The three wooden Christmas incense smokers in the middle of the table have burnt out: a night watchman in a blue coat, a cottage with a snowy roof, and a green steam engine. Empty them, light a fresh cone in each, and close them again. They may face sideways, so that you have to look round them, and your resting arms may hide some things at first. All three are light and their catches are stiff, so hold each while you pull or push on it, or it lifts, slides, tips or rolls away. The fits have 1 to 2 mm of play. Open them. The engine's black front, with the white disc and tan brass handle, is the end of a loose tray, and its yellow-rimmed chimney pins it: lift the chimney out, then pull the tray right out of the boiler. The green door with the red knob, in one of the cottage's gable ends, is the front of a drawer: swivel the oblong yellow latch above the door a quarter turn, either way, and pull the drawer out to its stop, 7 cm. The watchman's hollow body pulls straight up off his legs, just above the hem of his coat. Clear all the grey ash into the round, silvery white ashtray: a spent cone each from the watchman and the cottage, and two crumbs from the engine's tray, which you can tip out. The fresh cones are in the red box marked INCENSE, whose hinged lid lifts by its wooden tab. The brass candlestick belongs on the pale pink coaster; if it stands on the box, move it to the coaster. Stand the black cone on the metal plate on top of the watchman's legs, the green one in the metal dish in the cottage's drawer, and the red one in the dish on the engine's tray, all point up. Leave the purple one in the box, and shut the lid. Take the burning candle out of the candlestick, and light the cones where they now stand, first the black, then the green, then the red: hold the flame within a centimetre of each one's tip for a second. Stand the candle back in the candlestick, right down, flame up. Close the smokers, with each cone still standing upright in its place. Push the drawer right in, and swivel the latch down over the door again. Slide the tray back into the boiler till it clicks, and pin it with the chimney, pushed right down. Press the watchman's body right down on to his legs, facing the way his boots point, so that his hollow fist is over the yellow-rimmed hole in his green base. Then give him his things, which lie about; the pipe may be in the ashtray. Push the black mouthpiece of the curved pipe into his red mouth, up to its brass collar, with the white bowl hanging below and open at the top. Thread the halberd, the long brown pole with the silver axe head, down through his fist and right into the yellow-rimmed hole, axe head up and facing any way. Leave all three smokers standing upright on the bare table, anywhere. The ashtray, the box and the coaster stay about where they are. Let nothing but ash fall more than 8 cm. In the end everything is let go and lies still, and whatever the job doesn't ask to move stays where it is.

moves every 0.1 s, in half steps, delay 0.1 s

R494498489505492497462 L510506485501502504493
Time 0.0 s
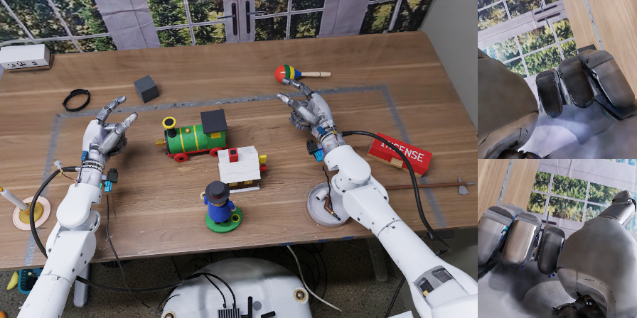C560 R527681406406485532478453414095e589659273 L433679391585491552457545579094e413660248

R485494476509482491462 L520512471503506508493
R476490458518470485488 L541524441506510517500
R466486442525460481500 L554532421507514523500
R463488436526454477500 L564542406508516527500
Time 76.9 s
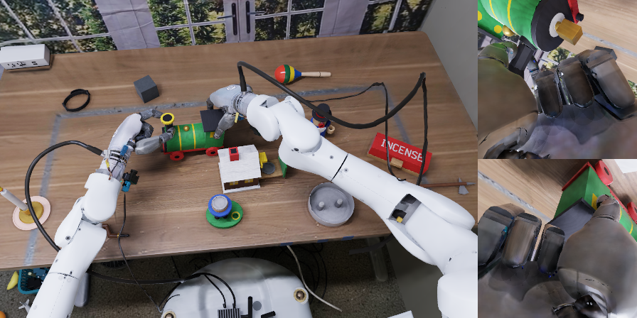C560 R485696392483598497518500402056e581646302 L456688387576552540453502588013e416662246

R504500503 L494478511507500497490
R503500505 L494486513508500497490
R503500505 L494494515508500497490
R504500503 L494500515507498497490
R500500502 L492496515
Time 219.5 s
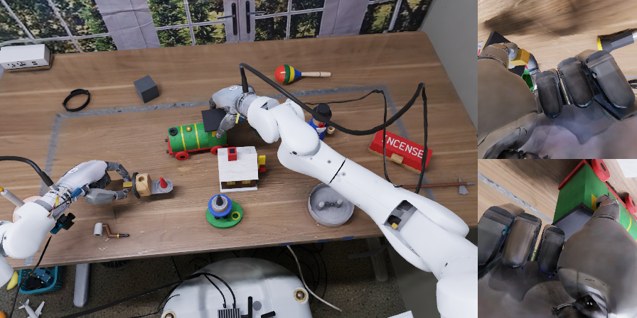C560 R487697393483598498515501401056e580648300 L430702351550587507475506597010e382628235

R500498500 L469486603500498500492e534568560
L470500633
L479508630
L485508617
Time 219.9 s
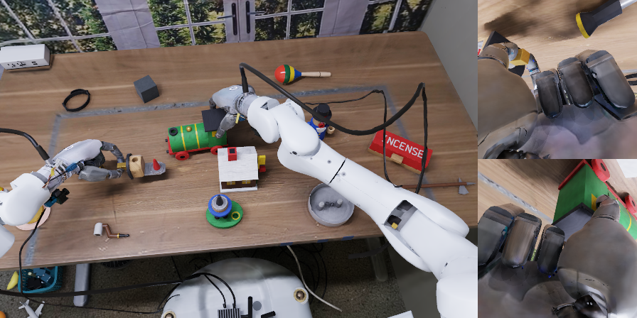C560 R487697393483598498515501401056e580648300 L424703368548587505476508597010e387636245

R500496500 L489502585
L491498559
R498498500 L495494532
L498496514
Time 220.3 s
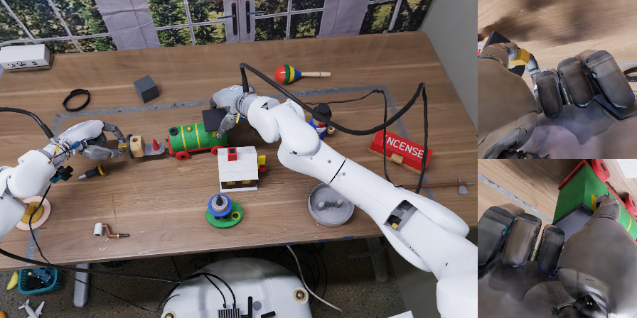C560 R487697393483599498515500401056e580648300 L422705382549587506475507597010e394641260

R498500500 L501496504
L502496502
L502496502
L502496502
L502496502
L502494502
R498502500 L502494502
L502496502
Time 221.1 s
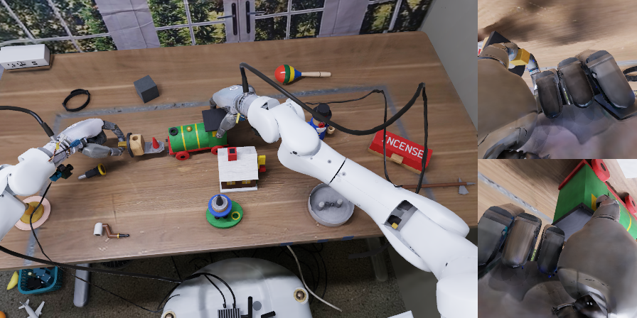C560 R487697393483598498515501401056e580648300 L422705383549587506475507597010e394640261

R500500500 L500496502
L500496502
L500496502
L500496502
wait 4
R500498500 L510500499504492501492
L519502497508486499492
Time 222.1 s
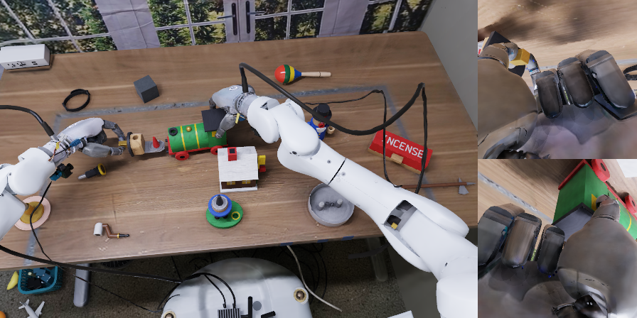C560 R487697393483598498515501401056e579648300 L422705384549587508474506596010e394641261

R500500500 L534508491506490499492
L538514489502494498492
L543506498
L546504503
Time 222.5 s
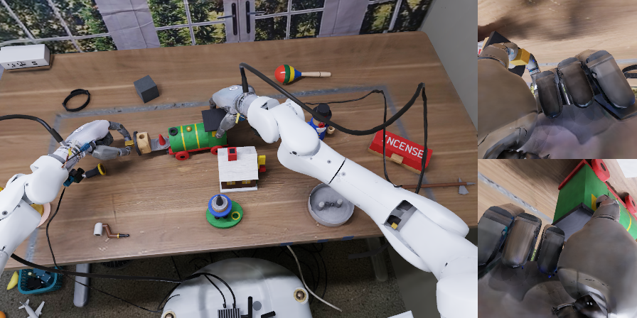C560 R487697393483598498515500401056e579648300 L428705384549586515467502594010e394644255

R500502500 L546504505
L544506504
L536508503
L530508502
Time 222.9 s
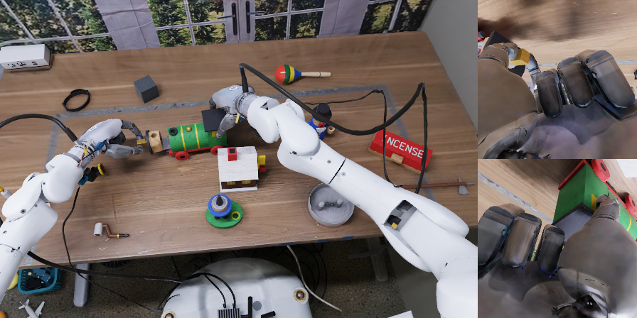C560 R487697393483598498515501401056e580648300 L435706385549586515467502594010e396645256

L518504503
L510500501
hold
hold
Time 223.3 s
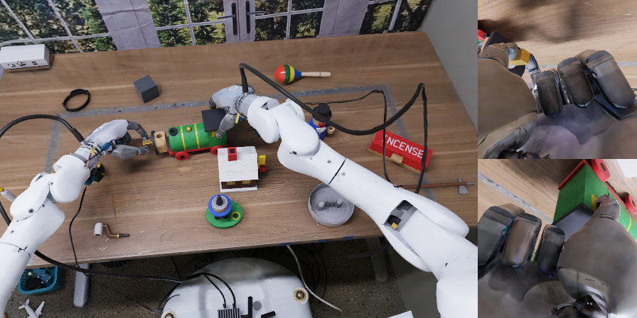C560 R487697393483598498515501401056e580648300 L437707385549586515467502595010e397646256

R500500500
hold
R500498500
R500496500
R500496500 L504500501
R500496500 L512500502
L518500503
L520498503
L518500503
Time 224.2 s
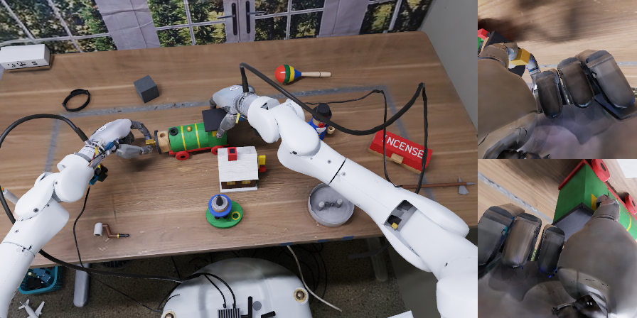C560 R487697393483599498515500401056e580648300 L440707386549586515467502594010e398647256

R498498500 L518500503
R498500502 L518500503
L520500503
R496500499 L524500502
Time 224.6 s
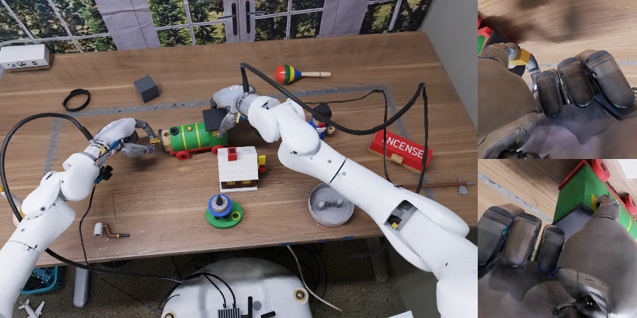C560 R487697393483599498515500401056e580648300 L443707386549586515467502594010e399648257

L520500501
L522500501
R498502500 L520500503
L516500502
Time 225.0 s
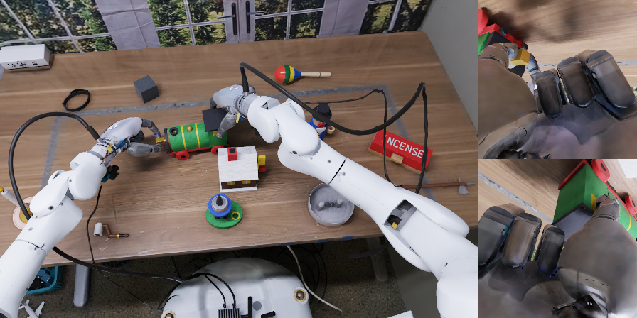C560 R487697393483599498515501401056e580648300 L446707387549586515467502594010e400649257

L512500500
R498500498 L514500500
R498498498 L514500498
R496498497 L516500498
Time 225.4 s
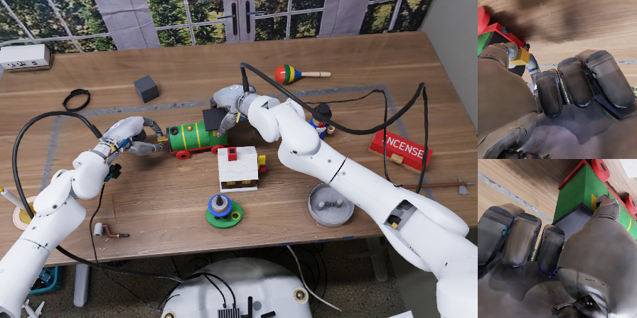C560 R487697393483599498514501401056e580648300 L447707388548586515467502594010e401649258

R496496497 L516500498
R495496495 L517500496
R495498495 L517500496
R493498495 L517500496
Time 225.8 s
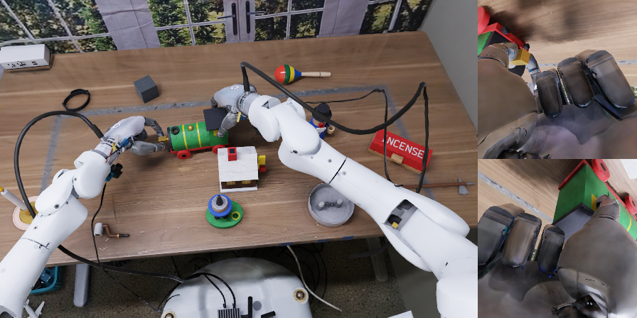C560 R488697394483599498514500401056e580648300 L448707388548586516466502594010e401649258

R493498495 L517500496
R493500495 L519500497
R493500495 L519500497
R491498495 L500500500500500500492
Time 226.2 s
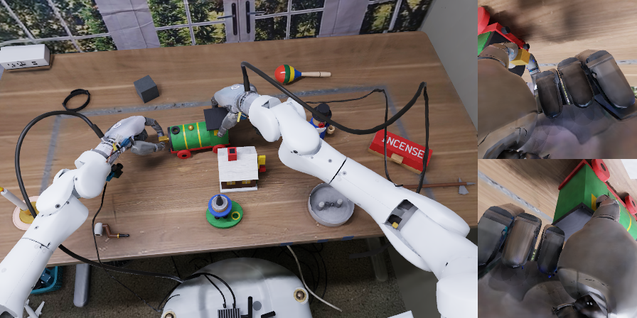C560 R488697394483599498514501401056e580648300 L448707388548586516466502594010e401649258

R491498495
R491500495
R491502495
R491502495
R493500495
R493500493
R493500493
R493502493
R493502493
R493502493
R493502493
R493502493 L504500499500500500533
R493502493 L504500499500500500533
R493504493 L502502498500500500521
R497504495 L503504496
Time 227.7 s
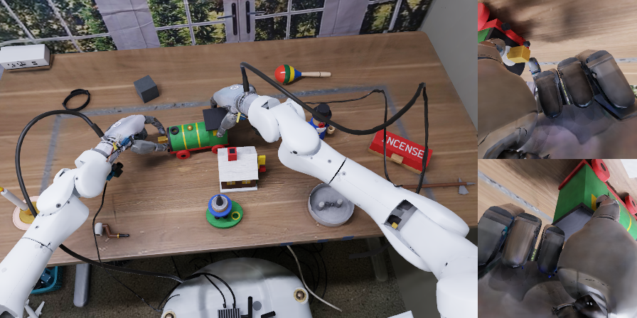C560 R487697394483599498514501401056e580648300 L448706389547586517465501594038e401649258

R497504495 L505504497
R497504495 L505504497
R497502495 L505504495
R497502495 L505504495
R497502495 L505504495
R497502495 L495486493
R497502495 L485468490
R498502498 L454460481497502510500
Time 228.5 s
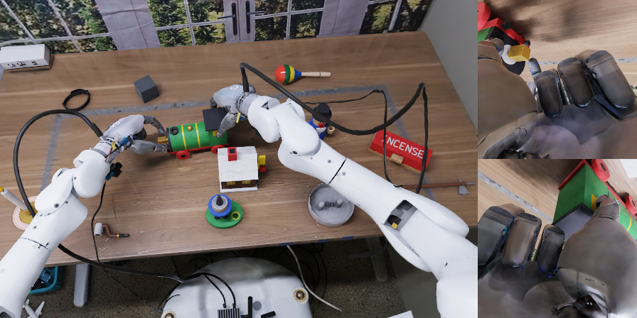C560 R487697393483599498515501401056e580648300 L447704388548586516466502594039e400648257

L425466475493500521500
R502504500 L392492464488498539500
R502506500 L379512456485500550500
R502506500 L374522451482500552500
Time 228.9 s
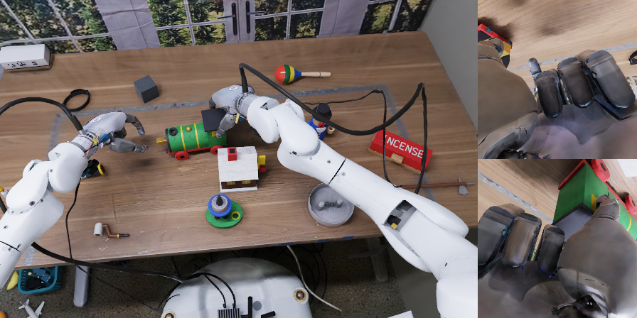C560 R486697393483598498515501401056e579649300 L432700382530595510467501594039e392641253

R506506501 L376522451482500552500
R506506501 L389518457485500548500
R506506501 L403514461488500543500
R506506501 L431510472490500529500
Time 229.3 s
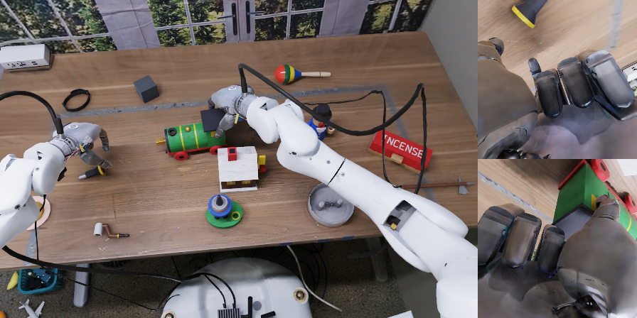C560 R486697393482598498515501401056e579649300 L409704373496600499467500594039e385632251

R506504501 L452508481493498519500
R506504501 L473504492497498510500
R506504501 L488502496
R506504501 L492500499
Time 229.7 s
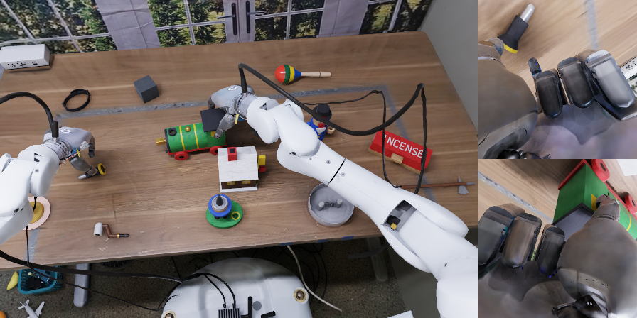C560 R486697393482598498515501401056e579649300 L402706370484599495467500594039e383629250

R506504501 L492502499
R506502501 L492502497
R506500501 L492502497
R504500501 L492502499
L492502499
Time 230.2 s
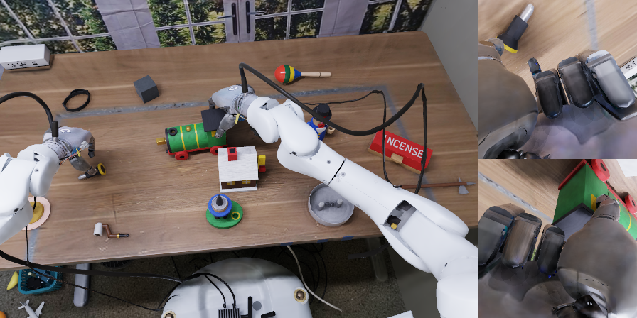C560 R486697393483598498515501401056e579649300 L402705370484599495467500594039e383629250

L492502499
L492502499
L492502499
L494502497
R502498500
hold
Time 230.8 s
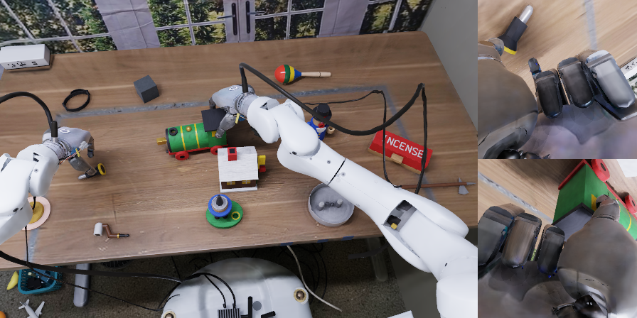C560 R487697393483598498515501401056e579649300 L402706370484599494467500594039e383629250

R500500502
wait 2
R500498502
hold
R500498502
R500496502 L496514499
R500496502 L492530499502502502500
L491546495
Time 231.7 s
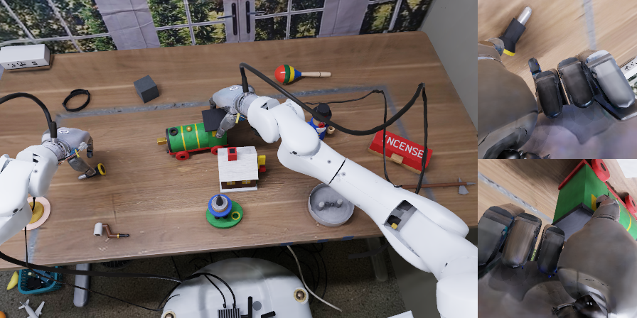C560 R487697393483599498515500401056e579649300 L400707370483598495467499594039e384630250

L493552491
R500498502 L493544493
L495536495
R500500502 L498520498
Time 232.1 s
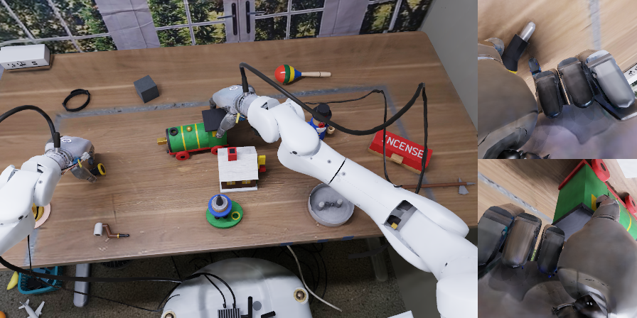C560 R487697393483599498515500401056e579649300 L399716369483598495467499594039e385632250

L500510498
hold
hold
R500500502
R500498502
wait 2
R500498500
R500496500
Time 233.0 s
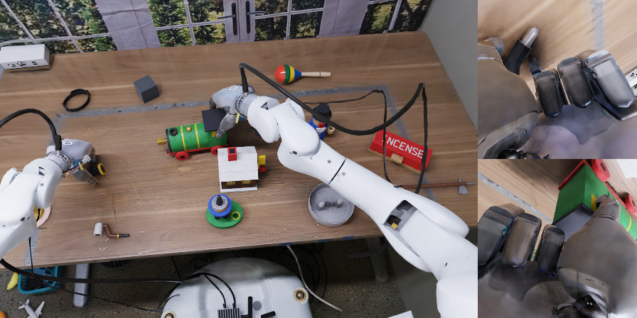C560 R487697393483599498515500401056e579649300 L399717369483598495467499594039e385633250

hold
R500498502
hold
L500502500
L500504500
L500506500
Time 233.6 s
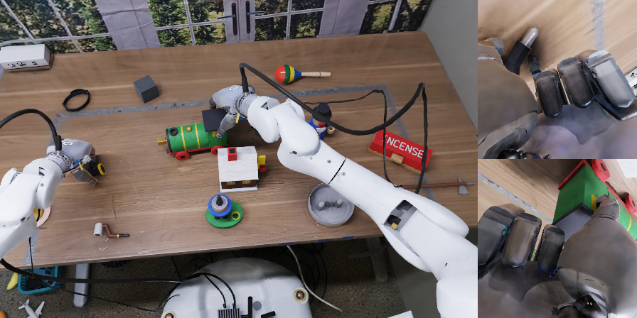C560 R487697393483599498515500401056e579648300 L399717369483598495467499595039e385633250

R500500500 L500506500
L500506500
L500500500
hold
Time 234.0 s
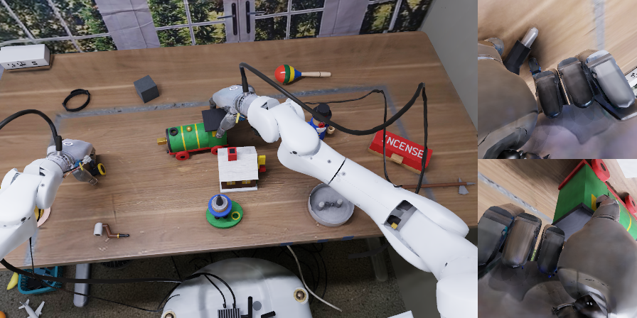C560 R487697393483599498515500401056e579648300 L399717369483598495467499595039e386633250

hold
R500502500
L498500498500500500460
L498502498498500500460
L498502498498500500487
L498504500500500500487
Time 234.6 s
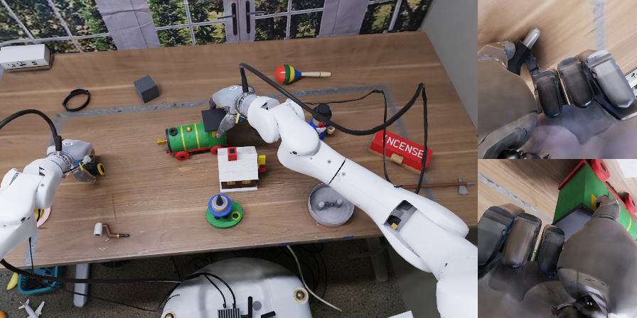C560 R487697393483598498515501401056e579649300 L398718369483598495467499595016e386633250

R500500500 L498504500500500500487
L498504498
R500498500
hold
hold
R500500500
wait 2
R500502500
L500484498
L500464498
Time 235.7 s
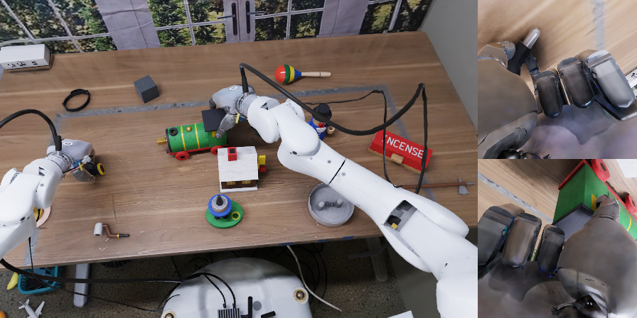C560 R487697393483598498515501401055e579649300 L398718369483598495468499595016e385633250

L523436511510496487490
L545416527520490475490
L566412532528484464490
L582414534533482454490
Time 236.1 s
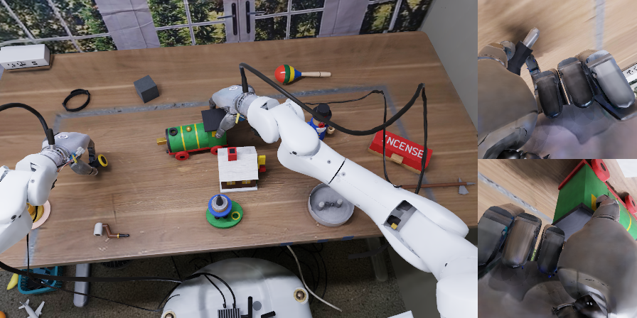C560 R486697393483598498515501401055e579649300 L404706371496600502462497592016e384631247

R502500500 L590422532533482452490
L591428530533482452490
L590438532534480450490
R502498500 L590448532534480450490
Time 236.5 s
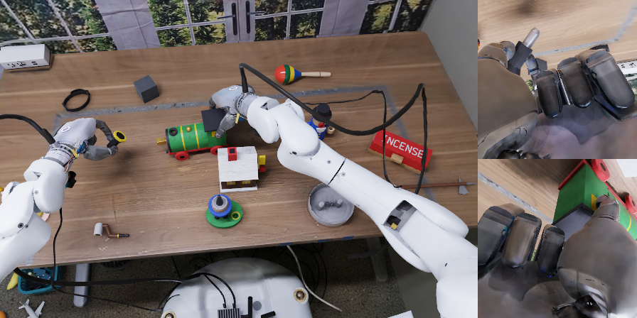C560 R486697393483598498515501401055e579649300 L422691378527592527447491585016e388639241

L592464532532480450490
L592474532532480448490
L592488532532480448490
R500498500 L593500530532482450490
